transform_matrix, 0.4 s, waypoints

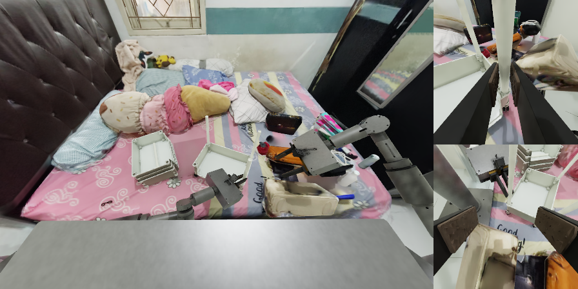R 387 -270 292, -4 71 -70, 100 5 0, 77. L 387 -125 182, 50 -78 -37, -84 -54 -1, 14. Base. Head 0 49. Camera 82 -2 774, 66 -1 -75, -1 -100 0
right matrix: -0.038 0.999 -0.037 0.387 0.702 0.053 0.710 -0.270 0.711 0.000 -0.703 0.292; gripper: 0.077
left matrix: 0.190 -0.842 0.505 0.387 -0.319 -0.539 -0.779 -0.125 0.928 -0.013 -0.371 0.182; gripper: 0.014
base: 0.000 0.000 0.000
head: 0.000 0.850

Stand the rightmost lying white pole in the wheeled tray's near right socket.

right matrix: -0.038 0.999 -0.036 0.387 0.703 0.052 0.710 -0.270 0.710 0.002 -0.704 0.293; gripper: 0.078
left matrix: 0.191 -0.841 0.507 0.387 -0.314 -0.542 -0.780 -0.126 0.930 -0.010 -0.368 0.177; gripper: 0.008
head: 0.000 0.849
